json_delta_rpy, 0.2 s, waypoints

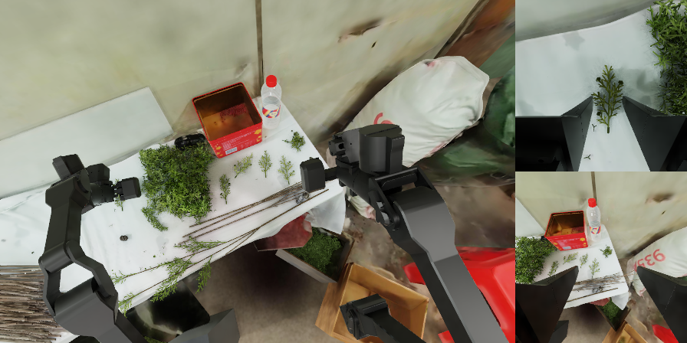R 354 -235 276, 74 -3 -67, -3 -100 1, 86. L 528 354 23, 36 -2 -93, -6 -100 0, 43. Camera 149 -3 769, 40 -11 -91, -28 -96 0

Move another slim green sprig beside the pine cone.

{"right": {"position": {"x": -0.1, "y": 0.0, "z": 0.2}}, "left": {"position": {"x": -1.2, "y": -0.4, "z": 14.6}, "rotation": {"roll": 0.1, "pitch": -0.1, "yaw": 0.0}, "grip": 0.60}}
